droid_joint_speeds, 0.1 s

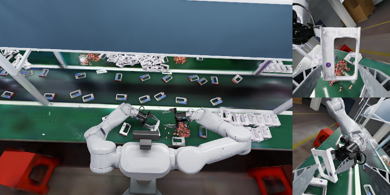R joints 13 -18 -51 -100 42 -51 36, 316 -132 224, 0 96 -30, 87 15 47, 82. L joints 56 -62 -33 -73 -18 -49 -65, 310 -78 139, -36 -91 -18, -67 39 -63, 63. Camera -147 10 1258, 52 -1 -85, 3 -100 3

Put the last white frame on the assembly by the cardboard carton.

[0.00, 0.00, 0.00, 0.00, 0.00, 0.00, 0.00, 0.00, 0.94, 0.11, -0.87, -0.08, -0.90, -0.26, -0.03, 0.37]
